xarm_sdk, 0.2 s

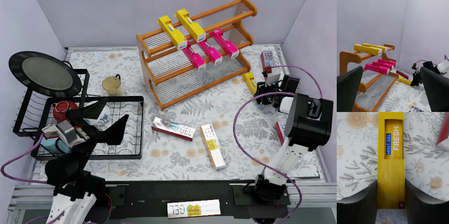R 442 -378 20, 79 23 -56, 28 -96 -1, 36. L 168 187 362, 64 -51 58, -69 -71 13, 91. Camera -183 23 941, 50 1 -86, -1 -100 -2
right.set_servo_cartesian([442.3, -377.9, 19.9, -179.1, -55.7, 15.4])
right.set_gripper_position(338)
left.set_servo_cartesian([168.3, 187.3, 362.2, 12.8, -53.6, 125.7])
left.set_gripper_position(850)

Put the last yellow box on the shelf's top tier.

right.set_servo_cartesian([436.0, -386.0, 60.0, -181.8, -57.3, 18.1])
right.set_gripper_position(273)
left.set_servo_cartesian([168.3, 187.4, 362.3, 12.8, -53.6, 125.8])
